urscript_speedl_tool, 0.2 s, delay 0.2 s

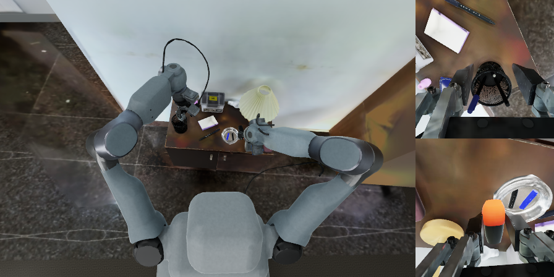R 191 1044 488, -7 91 41, -98 0 -18, 27. L -90 950 529, 11 99 -6, -54 1 -84, 50. Camera 1114, 1 91 41, 100 -1 0

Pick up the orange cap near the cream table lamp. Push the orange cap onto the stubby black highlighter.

speedl(in_tool([0.034, -0.023, 0.079, 0.03, -0.02, 0.07]), a=5) # right
rq_move(255) # right
speedl(in_tool([-0.028, 0.005, 0.018, 0.00, -0.27, 0.04]), a=5) # left
rq_move(128) # left
